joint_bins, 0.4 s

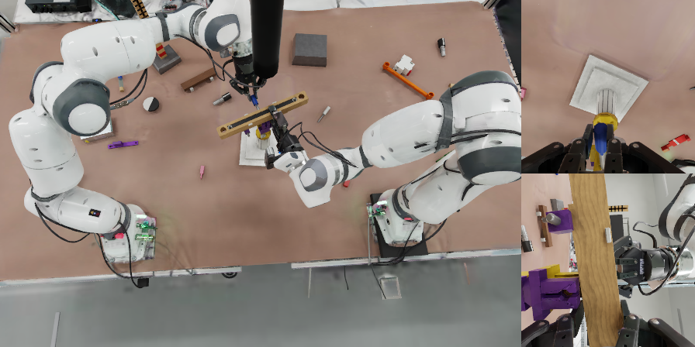R joints 41 5 38 -150 -120 100 68, 306 -54 279, 94 35 0, 0 0 100, 44. L joints -19 30 -34 -87 -4 106 -68, 388 9 253, -36 -12 -93, 34 -94 -2, 16. Camera -177 11 1164, 29 -1 -96, -6 -100 0

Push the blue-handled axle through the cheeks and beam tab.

128 128 128 128 128 128 128 136 128 127 127 126 128 129 127 0
